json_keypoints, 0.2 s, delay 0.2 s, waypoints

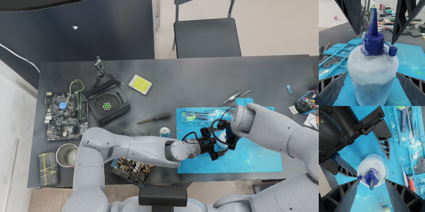R 300 -267 130, 0 0 -100, 97 -26 0, 40. L 300 -263 53, 33 -86 -38, -93 -36 0, 77. Camera 77 3 1197, 31 2 -95, 3 -100 -1
{"right": {"points": [299.9, -266.5, 249.6, 271.1, -258.8, 129.6, 328.8, -274.2, 129.7]}, "left": {"points": [260.4, -159.5, 98.3, 254.6, -280.8, 53.1, 345.6, -245.8, 53.0]}}

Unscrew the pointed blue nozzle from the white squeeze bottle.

{"right": {"points": [300.0, -266.6, 245.6, 280.8, -261.4, 125.7, 319.2, -271.6, 125.6]}, "left": {"points": [263.0, -165.2, 96.1, 266.0, -283.1, 51.3, 338.7, -255.4, 50.9]}}
